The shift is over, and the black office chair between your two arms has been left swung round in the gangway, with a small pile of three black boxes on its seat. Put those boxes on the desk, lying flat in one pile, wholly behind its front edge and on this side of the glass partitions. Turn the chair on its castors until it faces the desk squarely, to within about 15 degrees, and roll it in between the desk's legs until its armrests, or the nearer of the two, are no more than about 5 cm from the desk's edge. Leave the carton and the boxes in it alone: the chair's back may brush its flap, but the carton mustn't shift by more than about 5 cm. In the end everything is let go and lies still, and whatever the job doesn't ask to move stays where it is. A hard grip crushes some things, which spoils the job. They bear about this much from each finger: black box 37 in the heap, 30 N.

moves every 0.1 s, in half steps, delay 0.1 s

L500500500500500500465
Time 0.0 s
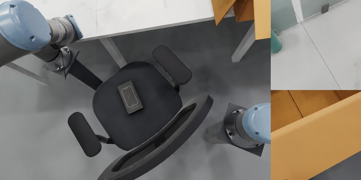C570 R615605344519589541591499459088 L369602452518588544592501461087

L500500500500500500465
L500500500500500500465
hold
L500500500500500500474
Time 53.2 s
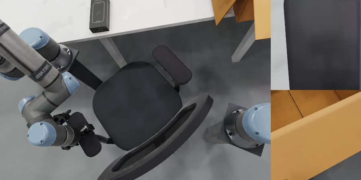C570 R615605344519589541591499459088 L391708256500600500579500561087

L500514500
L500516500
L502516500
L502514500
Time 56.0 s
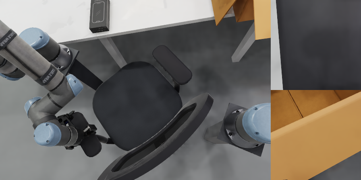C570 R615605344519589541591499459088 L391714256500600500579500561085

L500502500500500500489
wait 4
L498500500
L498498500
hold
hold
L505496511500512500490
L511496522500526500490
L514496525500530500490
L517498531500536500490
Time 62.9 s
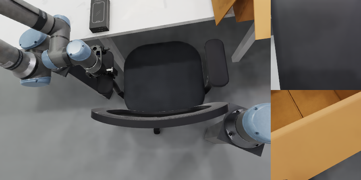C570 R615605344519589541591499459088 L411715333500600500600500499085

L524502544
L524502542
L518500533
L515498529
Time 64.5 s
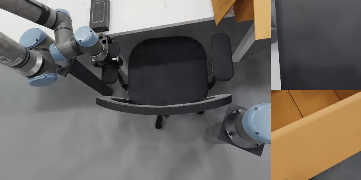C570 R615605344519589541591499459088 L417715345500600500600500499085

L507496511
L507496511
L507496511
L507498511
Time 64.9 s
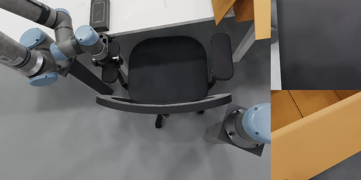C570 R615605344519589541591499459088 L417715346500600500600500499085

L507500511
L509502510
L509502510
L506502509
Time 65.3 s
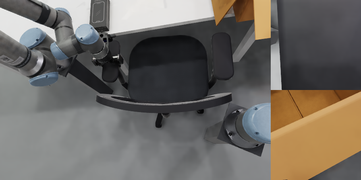C570 R615605344519589541591499459088 L418715347500600500600500500085

L504500509
L504500507
L504498507
L503498505
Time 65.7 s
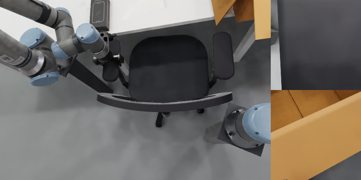C570 R615605344519589541591499459088 L418716348500600500600500500085

L503498503
hold
L502500502
L500500500
hold
L500498500
L498496498
L498494498
L498494498
L500496498
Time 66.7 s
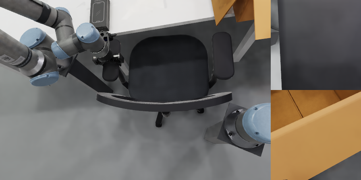C570 R615605344519589541591499459088 L418715348499600500600501500084

L502496500
L504496501
L504496501
L504496501
L504496501
L504496501
L504496501
L504496501
L504496501
L504496501
L504496501
L504496501
L506496501
L506496501
L506496501
L500498498500500500514
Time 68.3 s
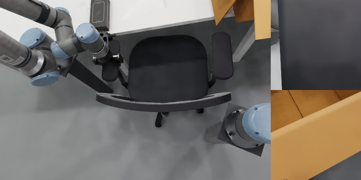C570 R615605344519589541591499459088 L417715348499600499600501500084

L495502497
L495500497
L495500497
L495494497
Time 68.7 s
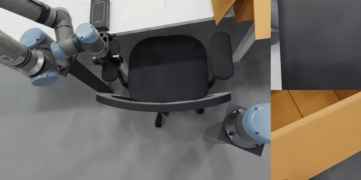C570 R615605344519589541591499459088 L417715348499600499600501500087

L498490498
L498484498
L498478498
L500470500
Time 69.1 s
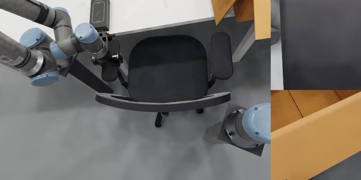C570 R615605344519589541591499459088 L417714348499600499600501500087

L502466500
L502458500
L502450500
L502434500
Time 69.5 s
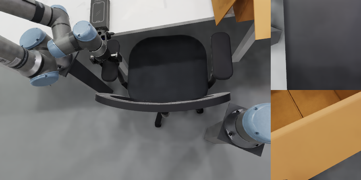C570 R615605344519589541591499459088 L417710348499600499600501500087

L502418502
L498390490
L494366481
L481354451
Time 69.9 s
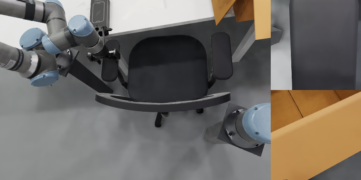C570 R615605344519589541591499459088 L417702348499600499600501500087

L471350427
L460352407
L466388422
L462390414
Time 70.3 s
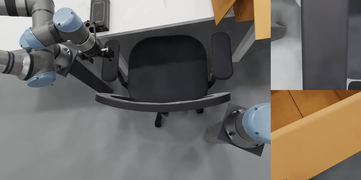C570 R615605344519589541591499459088 L414683339499600499600501500087

L461390410
L458380399
L459384403
L463392410
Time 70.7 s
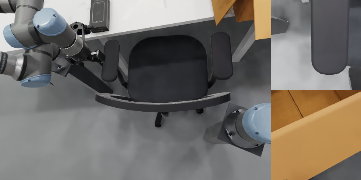C570 R615605344519589541591499459088 L409670328499600500600501500087

L473422434
L482448457
L488470476
L495484489
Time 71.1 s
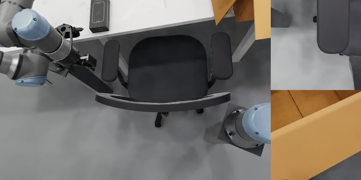C570 R615605344519589541591499459088 L406661321499600500600501500087

L497490495
L500496498
hold
hold
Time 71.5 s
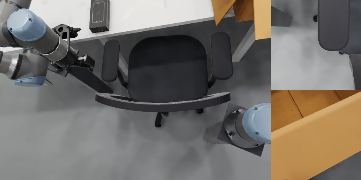C570 R615605344519589541591499459088 L406660320499600500600501500087

hold
hold
hold
hold
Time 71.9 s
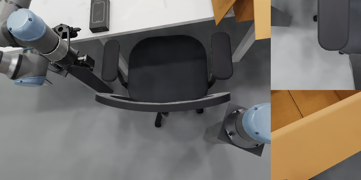C570 R615605344519589541591499459088 L406660320499600499600501500087

hold
hold
hold
hold
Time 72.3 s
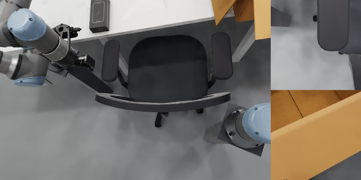C570 R615605344519589541591499459088 L406660320499600499600501500087

hold
hold
hold
hold
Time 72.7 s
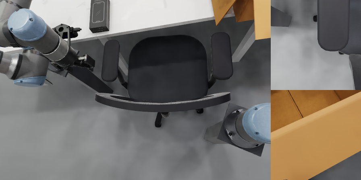C570 R615605344519589541591499459088 L406660320499600499600501500087

done
